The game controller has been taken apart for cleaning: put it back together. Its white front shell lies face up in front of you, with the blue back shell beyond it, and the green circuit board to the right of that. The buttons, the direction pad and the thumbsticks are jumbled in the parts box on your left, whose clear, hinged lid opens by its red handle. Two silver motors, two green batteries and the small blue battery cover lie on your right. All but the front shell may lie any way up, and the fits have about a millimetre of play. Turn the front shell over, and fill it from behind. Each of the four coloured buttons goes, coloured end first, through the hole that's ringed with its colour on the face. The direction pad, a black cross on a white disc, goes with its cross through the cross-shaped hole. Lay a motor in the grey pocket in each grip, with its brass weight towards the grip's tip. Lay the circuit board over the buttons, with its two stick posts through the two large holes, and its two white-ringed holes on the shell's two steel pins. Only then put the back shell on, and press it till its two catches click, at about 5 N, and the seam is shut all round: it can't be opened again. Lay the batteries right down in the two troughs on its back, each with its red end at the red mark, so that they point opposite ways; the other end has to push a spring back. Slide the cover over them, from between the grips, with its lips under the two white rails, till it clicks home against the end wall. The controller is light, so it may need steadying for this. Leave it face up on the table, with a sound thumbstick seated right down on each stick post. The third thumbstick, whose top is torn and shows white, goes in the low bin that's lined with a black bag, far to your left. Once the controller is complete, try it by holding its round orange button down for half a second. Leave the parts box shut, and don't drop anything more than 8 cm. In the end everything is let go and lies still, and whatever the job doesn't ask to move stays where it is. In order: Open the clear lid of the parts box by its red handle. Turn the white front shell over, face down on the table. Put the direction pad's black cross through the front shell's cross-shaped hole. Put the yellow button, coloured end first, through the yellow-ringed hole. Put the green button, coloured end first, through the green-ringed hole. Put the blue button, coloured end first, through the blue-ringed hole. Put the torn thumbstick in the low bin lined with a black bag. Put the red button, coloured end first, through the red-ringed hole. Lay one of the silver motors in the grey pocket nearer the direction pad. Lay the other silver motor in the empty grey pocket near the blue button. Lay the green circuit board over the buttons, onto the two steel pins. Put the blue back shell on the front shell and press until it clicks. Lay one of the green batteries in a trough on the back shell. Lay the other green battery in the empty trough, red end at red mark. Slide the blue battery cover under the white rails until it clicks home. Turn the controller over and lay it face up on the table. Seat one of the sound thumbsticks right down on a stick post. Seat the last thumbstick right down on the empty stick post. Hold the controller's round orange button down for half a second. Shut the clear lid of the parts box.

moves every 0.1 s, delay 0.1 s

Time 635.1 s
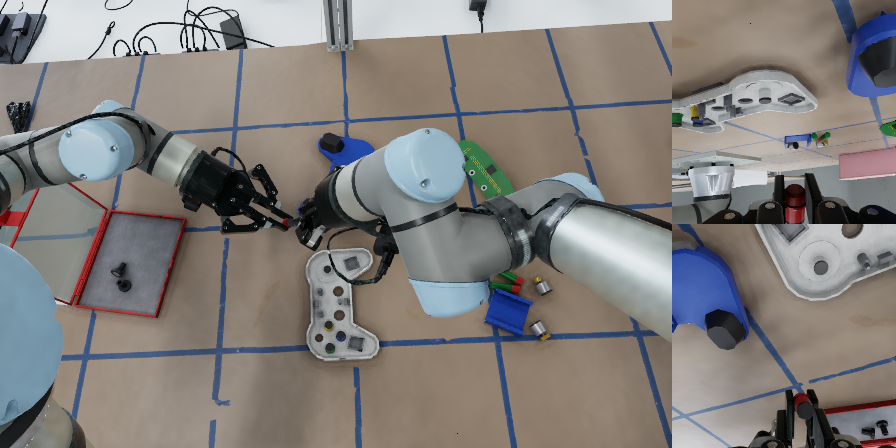C565 R472666329448583522461500408021 L467677331582545465542495591016

L506499500495498500490
L504500499
L502501499
L502501499
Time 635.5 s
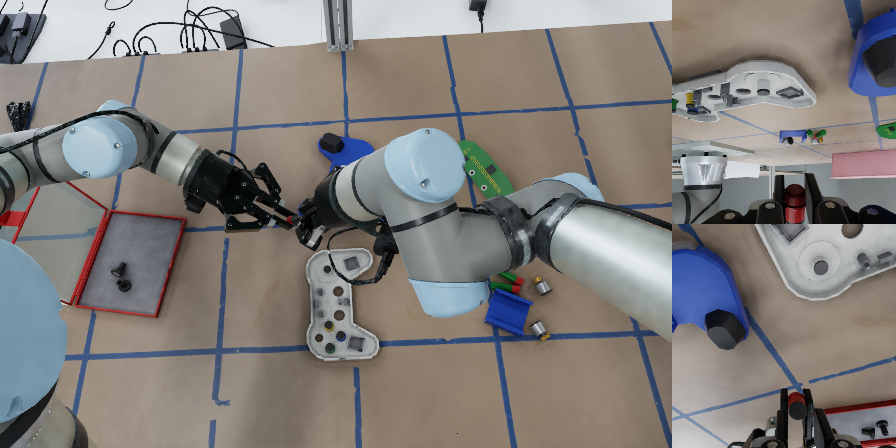C565 R472666329448583522461500408021 L468676331583543465539500592016

hold
hold
hold
hold
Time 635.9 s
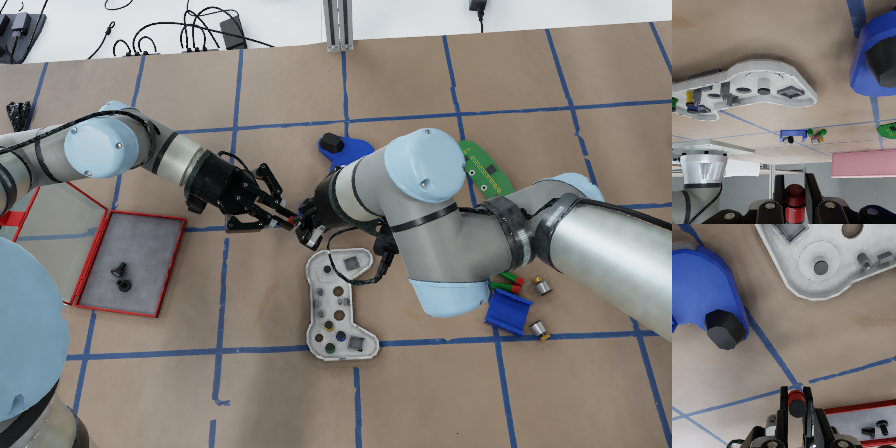C565 R472666329448583522461500408021 L469676331583543464539500592016

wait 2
R499502500500500500507
R498504501499500500507
R497506501499500500507
R497507502499500500507
R496506502
